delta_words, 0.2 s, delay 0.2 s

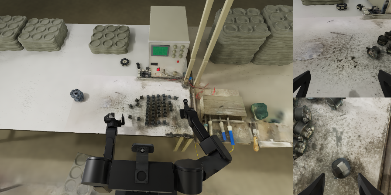R 271 1212 596, -11 82 56, 98 0 19, 46. L -248 1175 557, 3 32 95, 100 2 -4, 99. Camera 1268, -1 86 52, 100 1 0

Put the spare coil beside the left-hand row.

R left 4 down 12 away 5 tipaway 1 open 1
